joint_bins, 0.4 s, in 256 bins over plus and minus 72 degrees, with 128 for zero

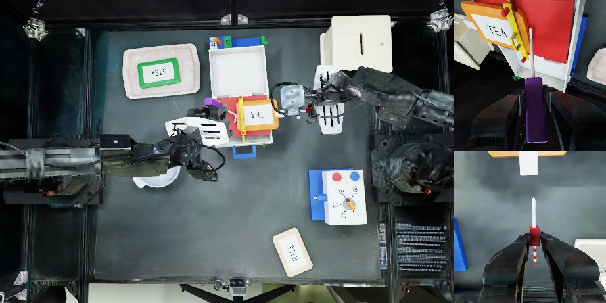R joints -32 -8 33 7 56 -38, 148 -188 122, -1 17 -99, 100 5 0, 10. L joints 2 1 24 49 43 59, 140 41 186, 54 -45 -72, 10 87 -48, 20. Camera -9 5 871, 7 2 -100, -1 -100 -2

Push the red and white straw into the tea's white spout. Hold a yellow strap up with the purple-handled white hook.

131 131 125 127 127 133 0 128 128 128 128 128 128 0
